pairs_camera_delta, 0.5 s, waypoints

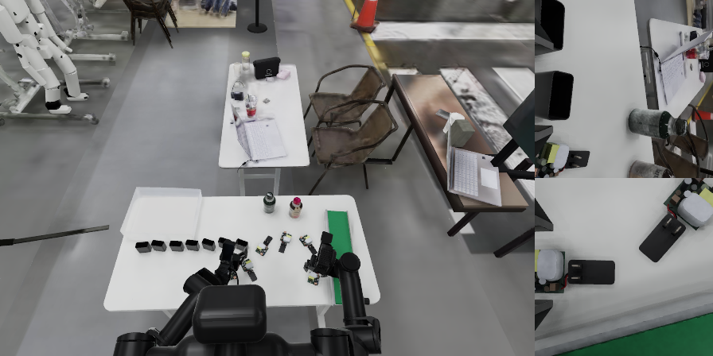R 213 420 1283, -4 56 82, 94 29 -16, 63. L -138 320 1309, 19 -35 92, 97 20 -13, 71. Camera 1307, 3 -62 -78

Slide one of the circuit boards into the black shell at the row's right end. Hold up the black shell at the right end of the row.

R: position x=+8 y=+0 z=+2 rotation rx=-3.8 ry=+1.0 rz=+0.4 grip=-1 | L: position x=+14 y=-2 z=+3 rotation rx=+0.0 ry=+0.0 rz=+0.4 grip=-1
